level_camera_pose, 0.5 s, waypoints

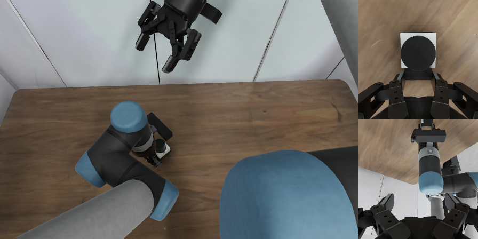R -58 363 372, -53 69 -49, 68 0 -74, 85. L -98 723 282, 6 100 4, 68 -1 -74, 42. Camera 756, 0 86 51, 100 0 0
R486591343447569451568500426085 L476681320506600504568499426042

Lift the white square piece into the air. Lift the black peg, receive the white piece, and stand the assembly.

L476681320506600504568499426002
